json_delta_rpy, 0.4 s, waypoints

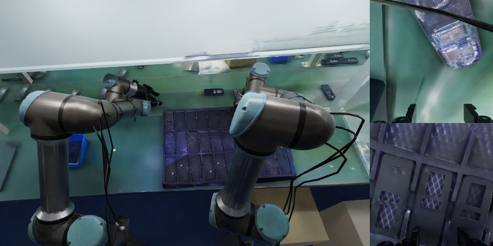R 580 -355 60, 6 3 -100, -28 96 1, 52. L 699 95 50, 19 -68 -71, 97 26 0, 63. Camera -120 -21 1028, 55 -2 -83, -6 -100 -2

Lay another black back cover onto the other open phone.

{"right": {"position": {"x": -32.5, "y": -21.3, "z": 2.0}, "rotation": {"roll": 0.9, "pitch": -0.9, "yaw": -12.8}, "grip": 0.60}, "left": {"position": {"x": -34.0, "y": 114.1, "z": 0.0}, "rotation": {"roll": -0.1, "pitch": 0.2, "yaw": 27.2}, "grip": 0.73}}
